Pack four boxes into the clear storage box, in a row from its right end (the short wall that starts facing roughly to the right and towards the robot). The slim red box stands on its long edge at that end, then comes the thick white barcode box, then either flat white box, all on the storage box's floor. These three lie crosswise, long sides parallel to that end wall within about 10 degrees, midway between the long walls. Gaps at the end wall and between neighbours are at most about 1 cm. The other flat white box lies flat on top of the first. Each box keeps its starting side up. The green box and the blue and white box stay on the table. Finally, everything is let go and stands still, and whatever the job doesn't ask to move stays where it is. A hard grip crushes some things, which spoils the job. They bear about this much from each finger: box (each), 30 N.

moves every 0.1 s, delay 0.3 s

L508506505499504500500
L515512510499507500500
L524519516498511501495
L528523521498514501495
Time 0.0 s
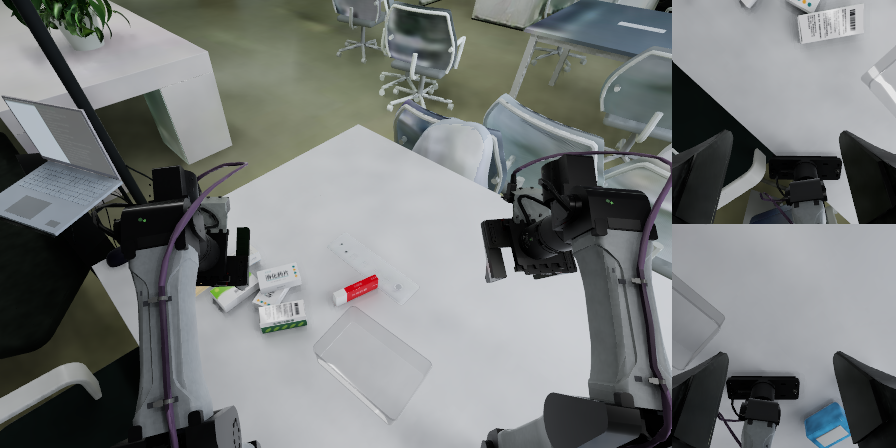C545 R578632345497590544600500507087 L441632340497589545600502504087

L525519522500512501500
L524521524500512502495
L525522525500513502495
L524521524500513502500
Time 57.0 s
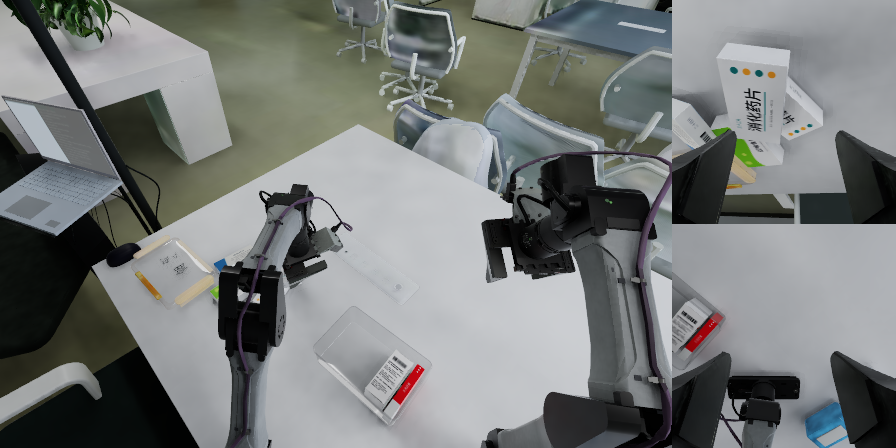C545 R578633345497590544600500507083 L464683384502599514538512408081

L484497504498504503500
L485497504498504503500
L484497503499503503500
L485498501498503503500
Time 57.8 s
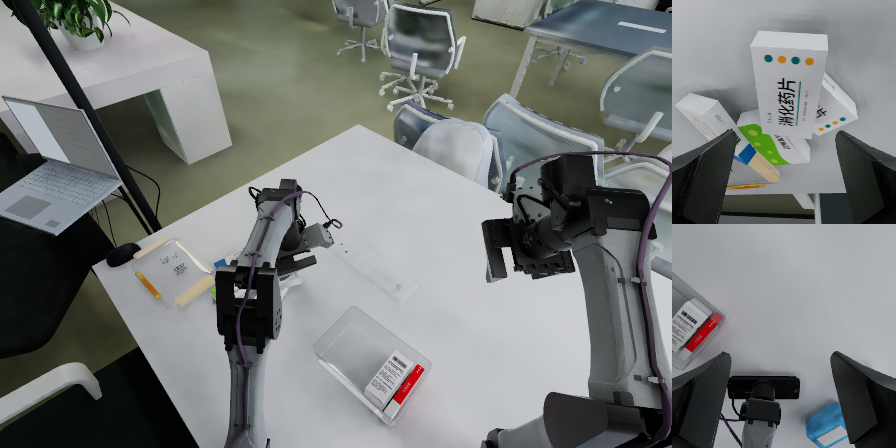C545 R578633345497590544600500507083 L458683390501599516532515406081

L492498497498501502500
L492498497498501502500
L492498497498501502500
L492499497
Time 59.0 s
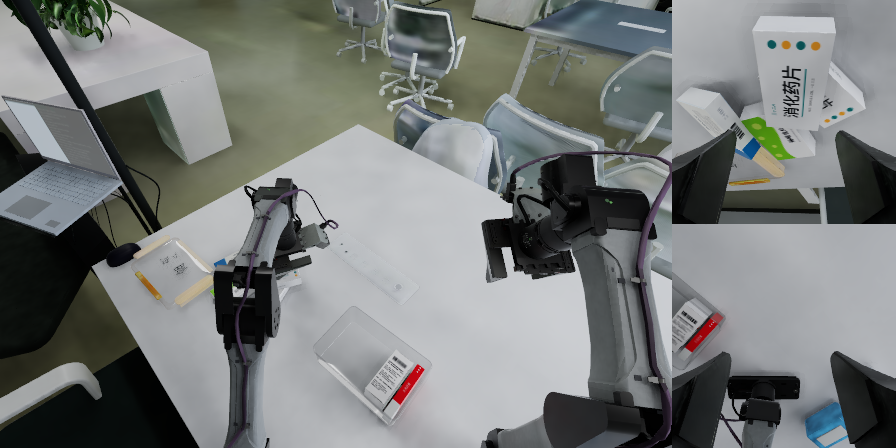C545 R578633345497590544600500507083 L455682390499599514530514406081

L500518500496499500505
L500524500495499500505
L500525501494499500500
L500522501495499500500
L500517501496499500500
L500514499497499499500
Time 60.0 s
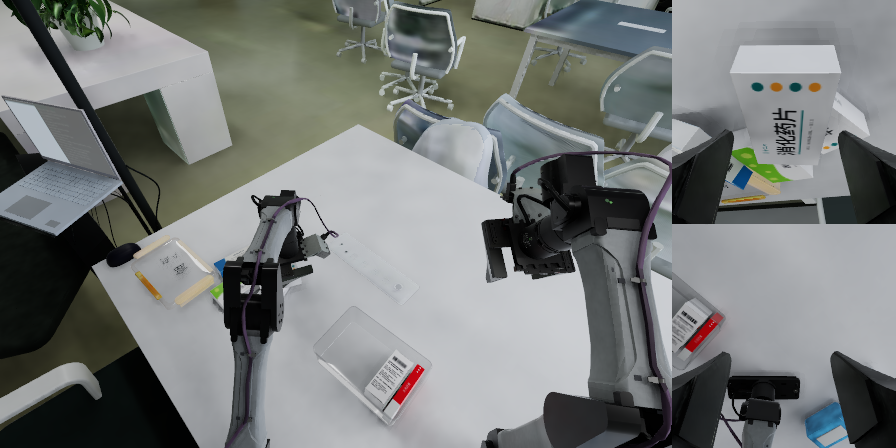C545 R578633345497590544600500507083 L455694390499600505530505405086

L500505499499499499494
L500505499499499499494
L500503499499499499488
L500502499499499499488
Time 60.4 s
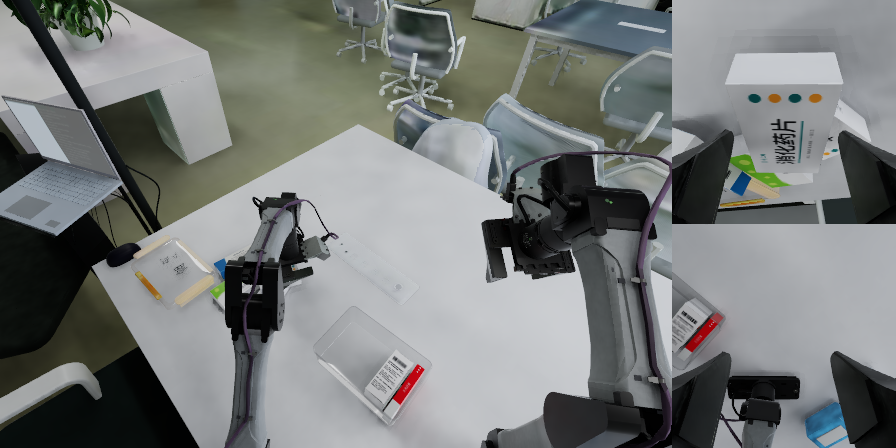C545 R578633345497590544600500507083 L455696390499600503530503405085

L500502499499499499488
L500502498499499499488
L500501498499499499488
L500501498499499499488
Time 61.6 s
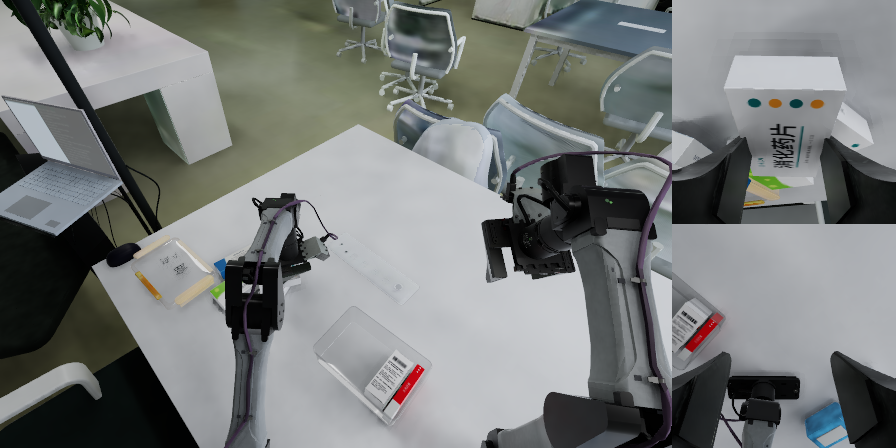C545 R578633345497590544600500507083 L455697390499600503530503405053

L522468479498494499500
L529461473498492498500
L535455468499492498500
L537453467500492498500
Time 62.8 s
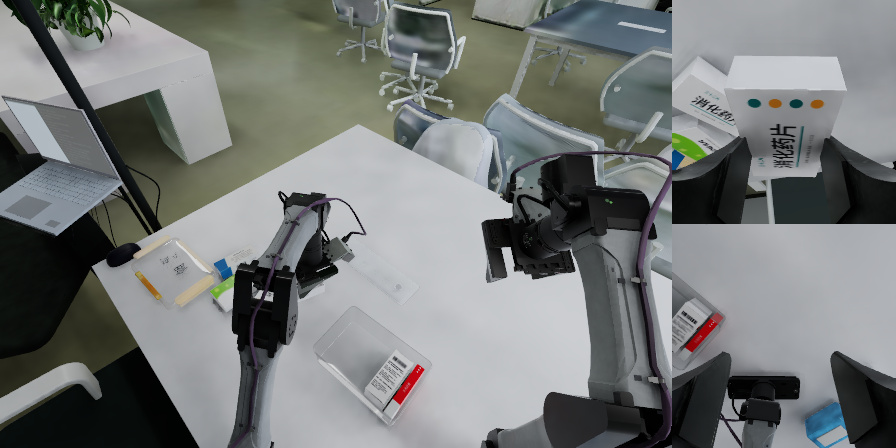C545 R578633345497590544600500507083 L473684372499600494546495411053

L537476462500489495500
L538479461500488495500
L538480464501488494500
L538482466501488493500
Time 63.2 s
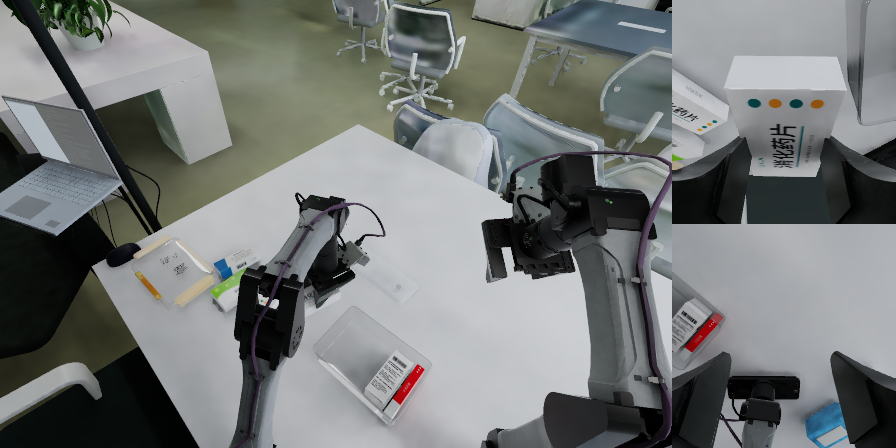C545 R578633345497590544600500507083 L483680361501600491554492416053

L539484468502488493500
L541486470503487492500
L541488471504488492500
L532487481505491492500
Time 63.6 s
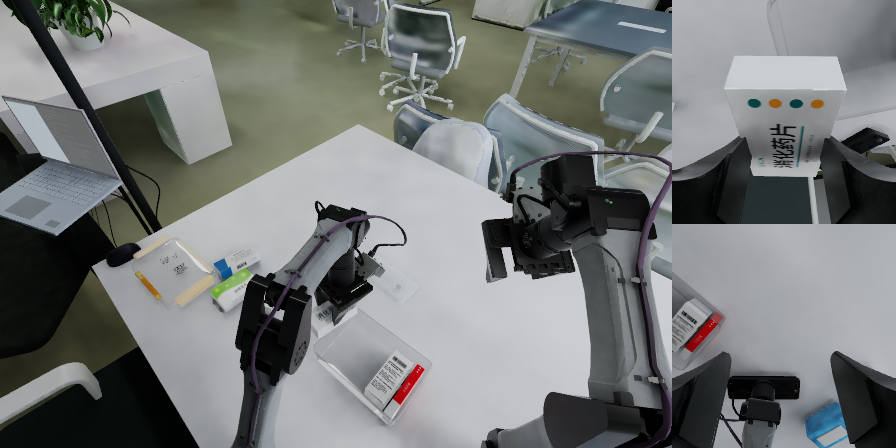C545 R578633345497590544600500507083 L493678349502599487562488422053

L529489486505491492500
L527491489505492492500
L526493487505493492500
L524492488505494492500
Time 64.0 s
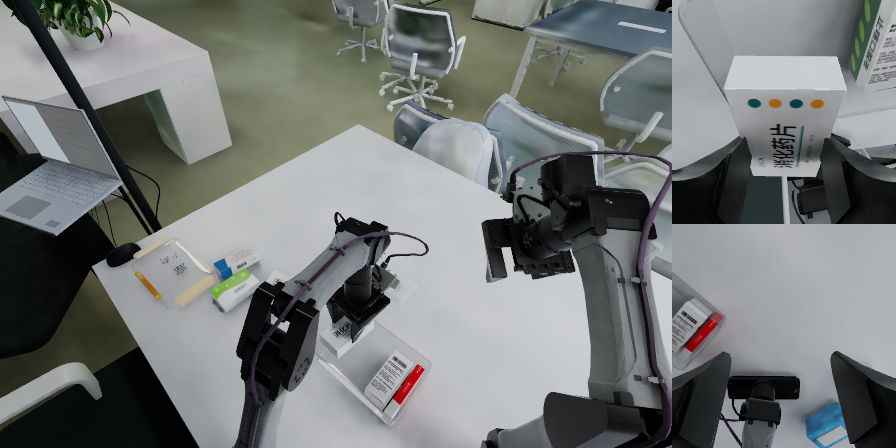C545 R578633345497590544600500507083 L502679340504599485568486428053

L524490490505495492500
L521489494506496492500
L518489495506497492500
L517490495505497492500
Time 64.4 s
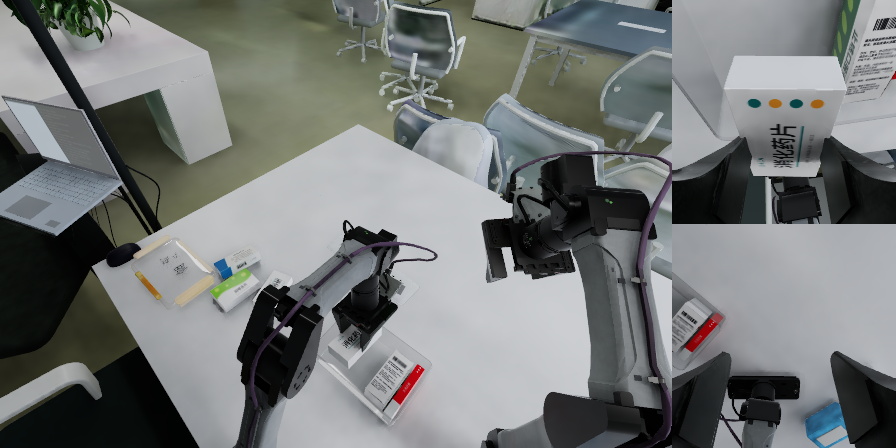C545 R578633345497590544600500507083 L506681335506599485572485433053

L517490495505498492500
L517490496505498492500
L516490495505498493500
L514488497505499493500
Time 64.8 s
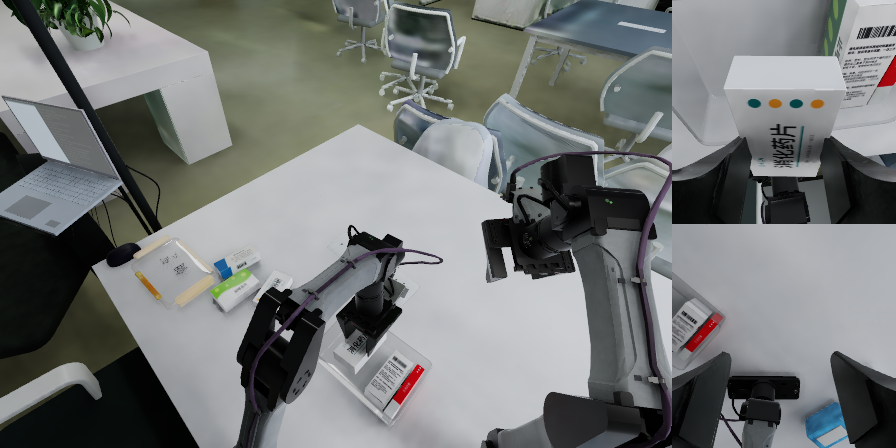C545 R578633345497590544600500507083 L509682333507599485575485435053

L513486499505499493500
L511486501505500492500
L511485501505500492500
L511485501506500492500
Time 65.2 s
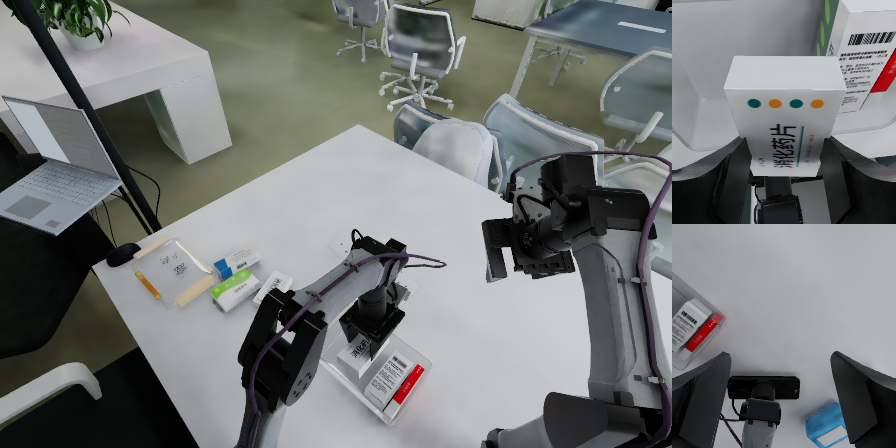C545 R578633345497590544600500507083 L510683332507599485576485436053

L510485500505500493500
L508487500505501494500
L506493500503501496500
L504499501
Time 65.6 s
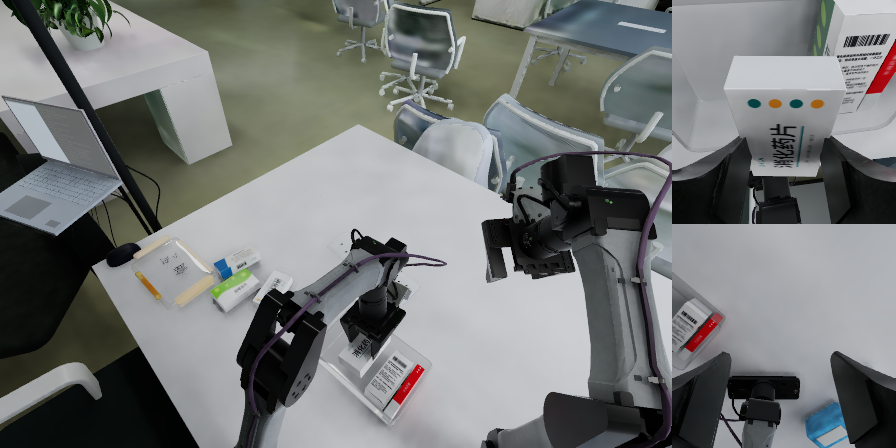C545 R578633345497590544600500507083 L511682332510599487576484437053

L501502500
L500503500
L499502500
hold
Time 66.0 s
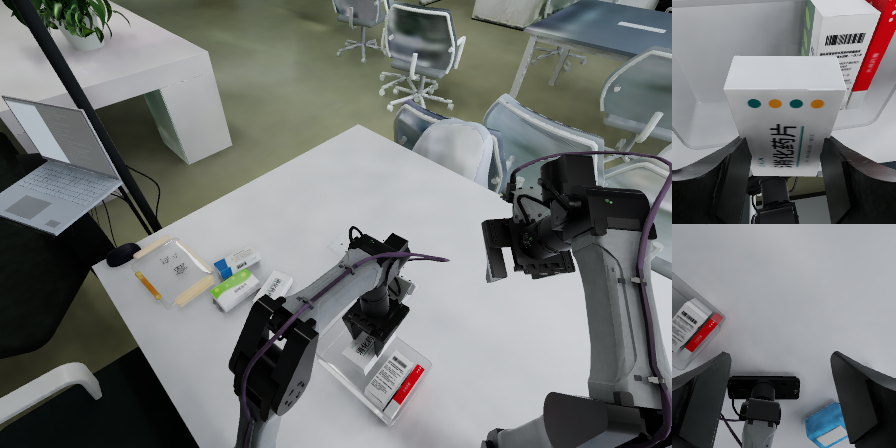C545 R578633345497590544600500507083 L513679332514598490575483436053

hold
L499508500
L499514500499501502500
L499524501
L500531503
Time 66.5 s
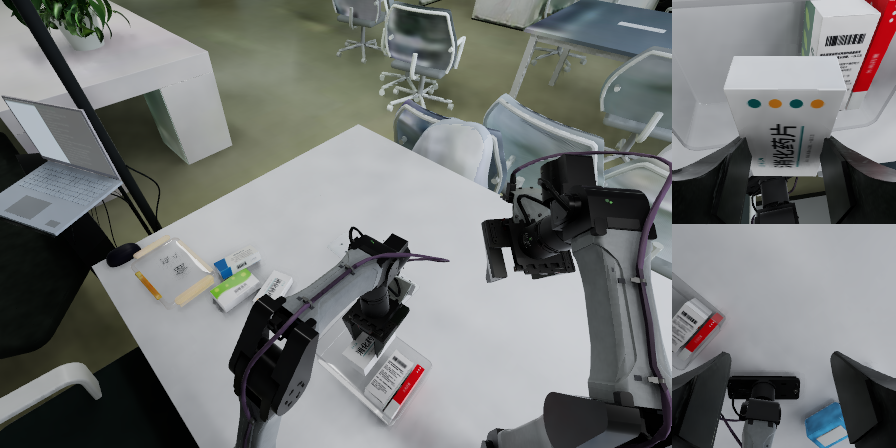C545 R578633345497590544600500507083 L513679332514598490575483436053

L501538503
L502538504
L503533505
L504530504
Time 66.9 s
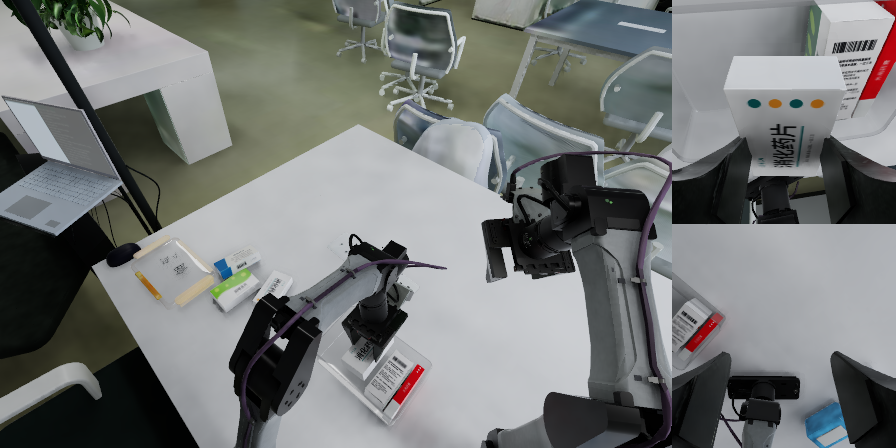C545 R578633345497590544600500507083 L513685331514598489575483436053

L504527503
L503526501
L502524501
L500522500498500503500
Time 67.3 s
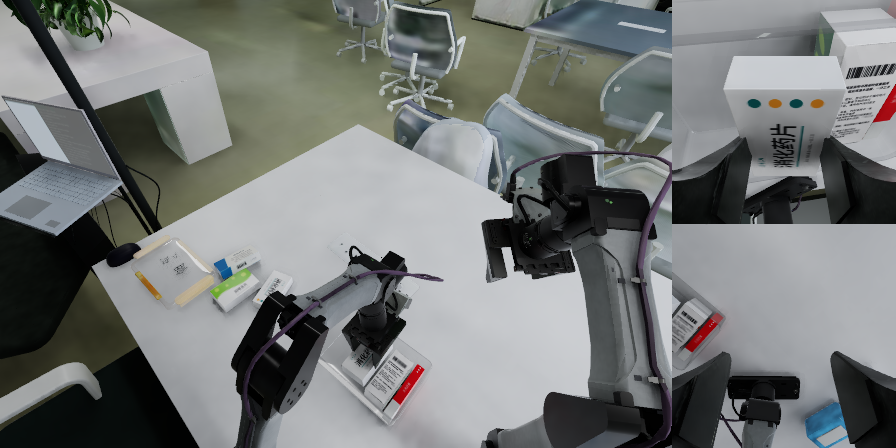C545 R578633345497590544600500507083 L513692331514598490574483435053

L500521501498500503500
L499521500498500503500
L498519499498499503500
L498517499498499503500
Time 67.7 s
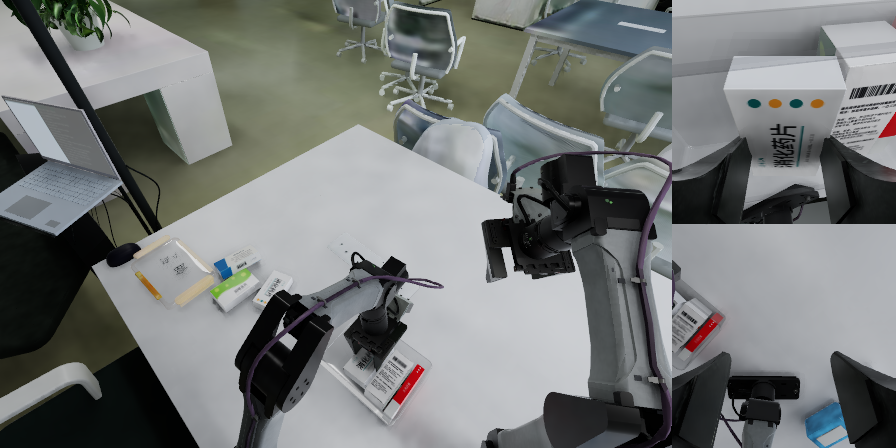C545 R578633345497590544600500507083 L514696331515598491573483434053

L498516500498499503500
L498515500498500503500
L497514499497500503500
L497513498497500503500
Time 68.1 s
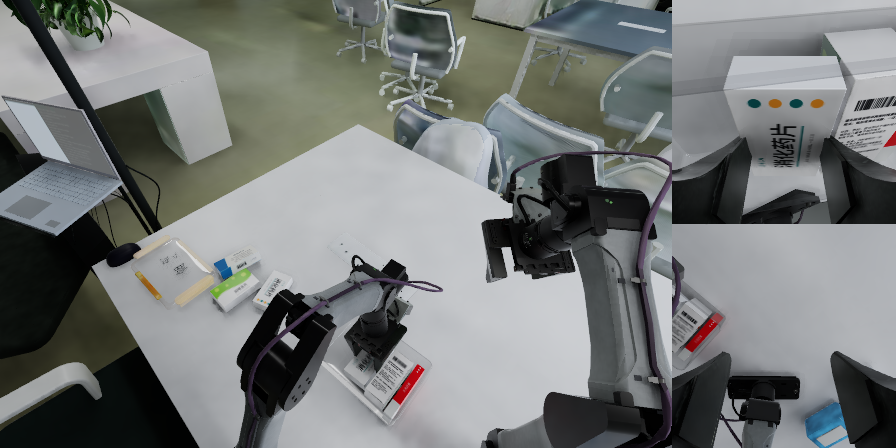C545 R578633345497590544600500507083 L514698331515598491574483435053

L497512498497500503500
L497512498497500503500
L497512498497500503500
L497510499498500503500
L498506500
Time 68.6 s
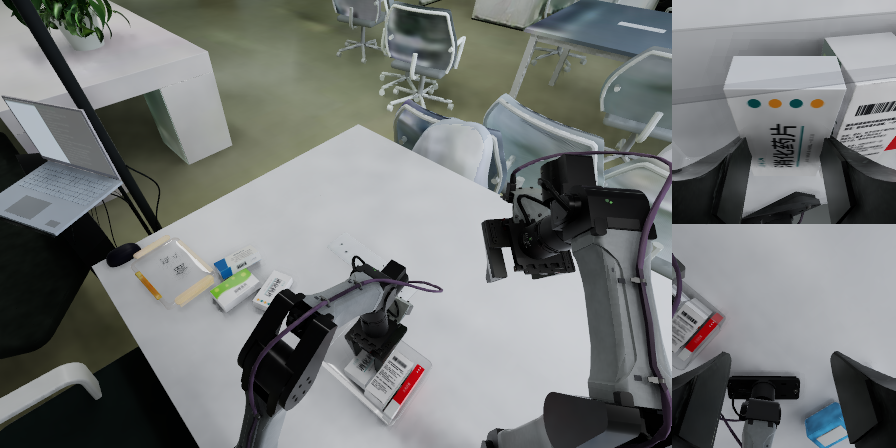C545 R578633345497590544600500507083 L515699331515598491574483435053

L499502500
hold
hold
L499500501500500501514
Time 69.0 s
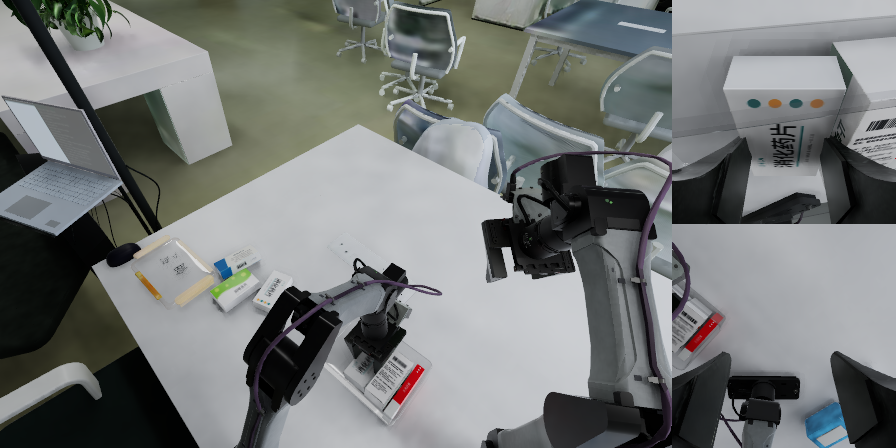C545 R578633345497590544600500507083 L514702331513598489574483435053

L499500501500500501513
L499500501500500501509
hold
hold
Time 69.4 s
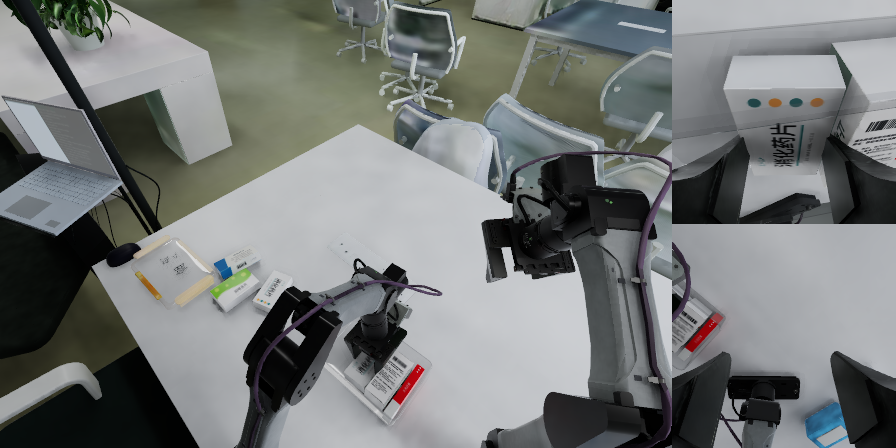C545 R578633345497590544600500507083 L514702330513598489574483435061

hold
L500493501
L500487500
L500474501
L499463500
L495451502501499500500
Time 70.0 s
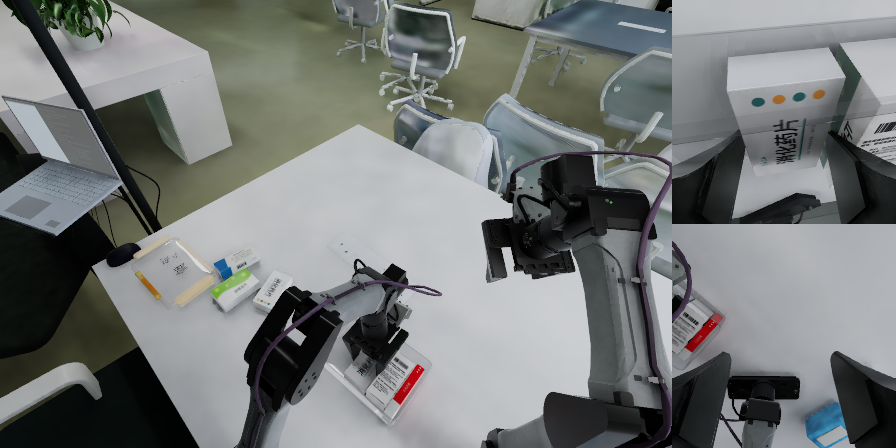C545 R578633345497590544600500507083 L514702330513599488574483435065

L490442503
L477441510502497501500
L467442517504496501500
L456455522504496502500
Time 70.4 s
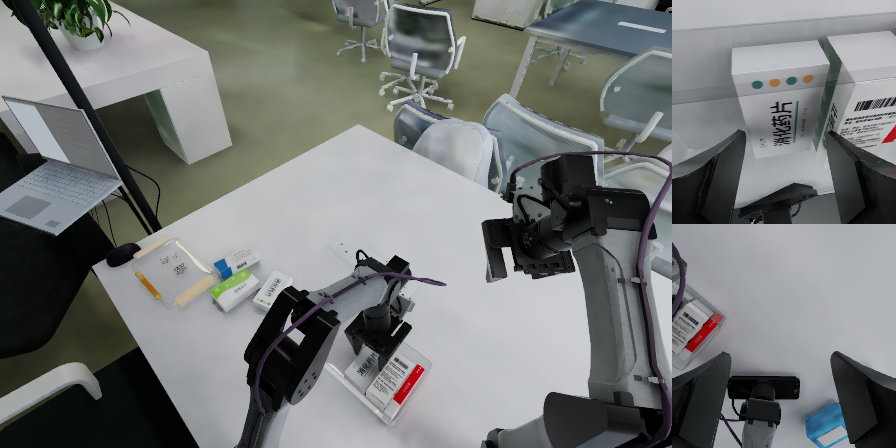C545 R578633345497590544600500507083 L515695332512599488574483435065

L453466523504497503500
L458475519504498503500
L460479520505499502505
L461482523506499502505
